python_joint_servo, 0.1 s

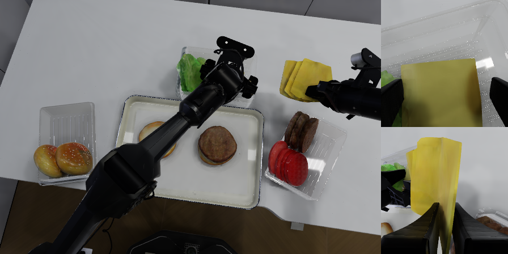R joints -4 107 -86 45 57 -19, 456 -212 149, 42 53 -74, 3 -82 -57, 12. L joints -36 143 -137 12 58 -25, 522 -30 42, 51 -11 -85, -26 -96 -3, 88. Camera 142 17 755, 30 5 -95, 15 -99 0
right.servo_j([-0.064, 1.867, -1.496, 0.784, 0.990, -0.332])
right.gripper.move(0.012)
left.servo_j([-0.627, 2.502, -2.396, 0.213, 1.013, -0.430])
left.gripper.move(0.088)

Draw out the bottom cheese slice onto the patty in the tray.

right.gripper.move(0.007)
left.servo_j([-0.620, 2.476, -2.364, 0.214, 0.997, -0.422])
